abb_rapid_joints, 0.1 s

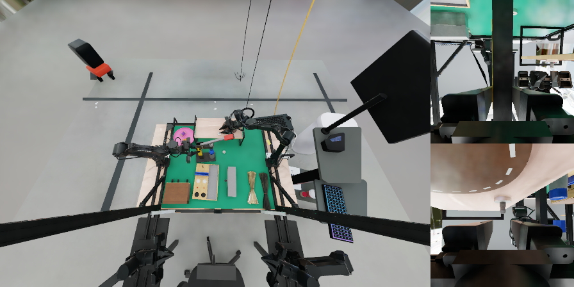R joints -39 102 68 -1 -43 -25, 202 -22 191, -16 89 -42, -99 -17 0, 27. L joints 9 51 14 27 3 1, 39 144 190, 9 -98 -19, 100 9 0, 25. Camera -281 18 1024, 41 0 -91, 1 -100 0
T_ROB_R: MoveAbsJ [-38.6,102.3,68.2,-1.3,-43.0,-24.9], vmax, fine, tool0;
T_ROB_R: g_MoveTo 27.1;
T_ROB_L: MoveAbsJ [9.1,50.8,13.5,26.6,3.2,0.7], vmax, fine, tool0;
T_ROB_L: g_MoveTo 24.9;

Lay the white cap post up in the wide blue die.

T_ROB_R: MoveAbsJ [-38.4,102.8,67.6,0.0,-42.8,-24.9], vmax, fine, tool0;
T_ROB_R: g_MoveTo 27.2;
T_ROB_L: g_MoveTo 12.0;
